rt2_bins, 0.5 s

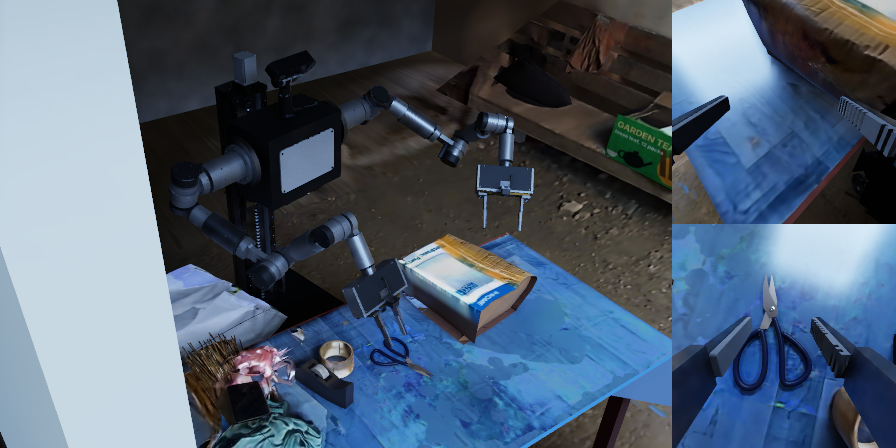R 722 -228 87, 54 1 -84, 2 -100 0, 48. L 673 296 137, 43 -58 -69, -80 -60 0, 92. Base. Camera 1483 -1209 1264, -58 59 -56, 71 70 0

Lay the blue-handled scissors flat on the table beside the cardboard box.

0 112 119 145 128 127 128 0 128 128 128 128 128 128 0 128 128 128
